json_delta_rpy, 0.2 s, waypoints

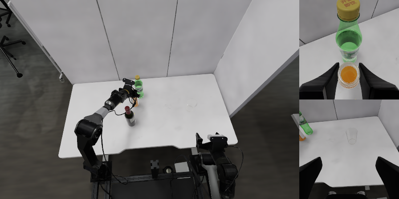R 103 -303 249, 86 3 -51, -2 -100 -9, 99. L 463 90 177, 62 -30 -72, -44 -90 0, 34. Camera -136 -6 1068, 51 -1 -86, -6 -100 -3

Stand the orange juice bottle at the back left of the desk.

{"left": {"position": {"x": 3.6, "y": -1.3, "z": 33.3}, "rotation": {"roll": -1.1, "pitch": -1.8, "yaw": 0.6}, "grip": 0.31}}
